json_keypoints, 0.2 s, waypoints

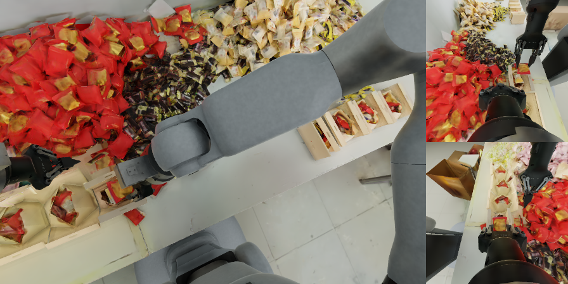R 316 120 126, -2 47 -88, 100 4 0, 46. L 414 200 131, 2 -53 -85, -100 -4 0, 0. Camera 265 38 801, 11 -25 -96, -37 -91 19
{"right": {"points": [318.2, 63.3, 231.4, 282.8, 118.7, 125.7, 348.9, 121.3, 125.6]}, "left": {"points": [412.2, 263.5, 233.1, 404.3, 199.9, 131.1, 424.3, 200.6, 131.1]}}

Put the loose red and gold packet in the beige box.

{"right": {"points": [320.8, 78.4, 206.2, 288.5, 133.3, 100.1, 348.5, 135.9, 100.2]}, "left": {"points": [411.4, 263.1, 233.2, 403.9, 199.5, 131.3, 423.9, 200.2, 131.3]}}
